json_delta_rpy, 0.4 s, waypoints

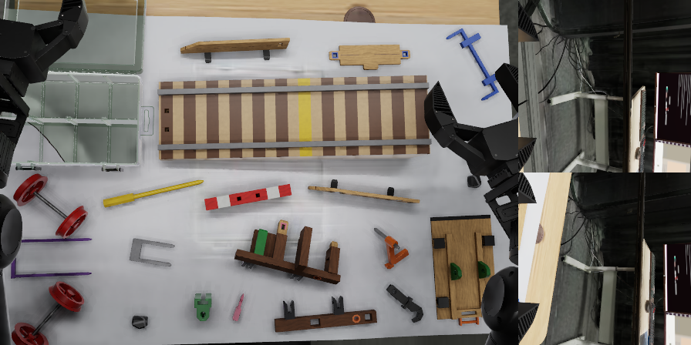R 471 -330 130, 92 26 -29, 27 -96 -3, 94. L 582 216 142, 95 -15 -26, -15 -99 2, 94. Camera 295 -1 699, 7 -10 -99, -1 -100 9

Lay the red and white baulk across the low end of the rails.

{"left": {"position": {"x": -15.3, "y": -17.3, "z": 32.4}, "rotation": {"roll": 0.7, "pitch": 4.0, "yaw": -6.4}}}
